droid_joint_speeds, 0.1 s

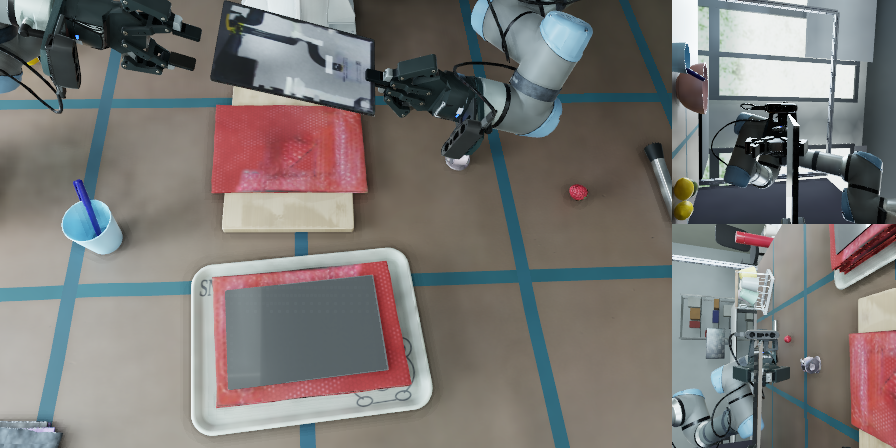R joints 31 -85 105 6 112 103, 317 -154 262, 8 94 -34, -3 -34 -94, 60. L joints -28 -102 -100 -43 -252 64, 341 115 224, -9 -97 24, 2 24 97, 6. Camera 850 2 799, -41 7 -91, 6 100 5

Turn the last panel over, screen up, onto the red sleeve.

[-0.01, 0.04, -0.04, 0.09, -0.04, 0.02, 0.31, 0.00, 0.00, 0.00, 0.00, 0.00, 0.00, 1.00]
